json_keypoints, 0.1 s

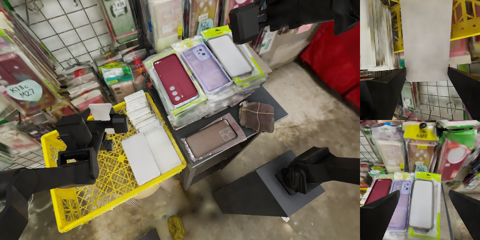R 352 -291 486, 77 0 -63, 0 -100 1, 86. L 467 122 230, 86 -33 -38, 39 92 9, 68. Camera 80 31 752, 40 -21 -89, -47 -88 0
{"right": {"points": [259.4, -290.7, 561.7, 352.2, -238.5, 485.3, 352.2, -344.1, 485.9]}, "left": {"points": [363.1, 162.1, 275.7, 483.9, 162.7, 234.1, 449.5, 82.2, 225.9]}}

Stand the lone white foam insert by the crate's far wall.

{"right": {"points": [259.2, -290.8, 561.8, 352.2, -238.7, 485.4, 352.0, -344.3, 486.1]}, "left": {"points": [359.7, 162.9, 265.6, 481.2, 160.3, 228.6, 449.6, 83.5, 224.0]}}
